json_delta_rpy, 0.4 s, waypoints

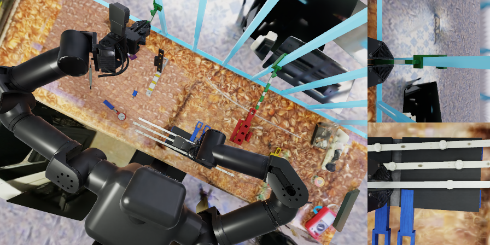R 210 -105 28, 0 0 -100, 99 10 0, 11. L 532 343 294, 78 6 -62, 8 -100 -1, 8. Camera 295 32 996, -1 -1 -100, 52 -86 0

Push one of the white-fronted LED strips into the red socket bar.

{"right": {"position": {"x": 0.1, "y": -0.1, "z": 0.0}, "rotation": {"roll": -0.1, "pitch": 0.0, "yaw": 0.0}, "grip": 0.00}, "left": {"position": {"x": 0.1, "y": -0.6, "z": -4.6}, "rotation": {"roll": -0.2, "pitch": -2.1, "yaw": 0.0}, "grip": 0.00}}
